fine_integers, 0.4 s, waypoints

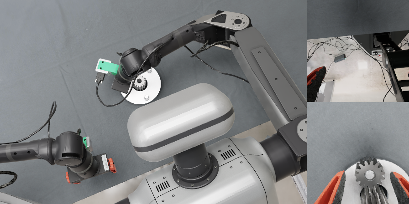R 383 53 59, 16 20 -97, 77 -64 -1, 55. L 129 229 166, -29 -4 -96, -11 -99 7, 97. Camera 67 83 1316, 16 -7 -98, -40 -92 0
38311,5342,5941,-27218,-12689,-3504,5516,12851,22942,16608,30506,-1824,-4462,9740

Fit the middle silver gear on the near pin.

35938,130,7803,-27377,-12540,-3486,5608,12848,22933,16609,30502,-1823,-4463,9740
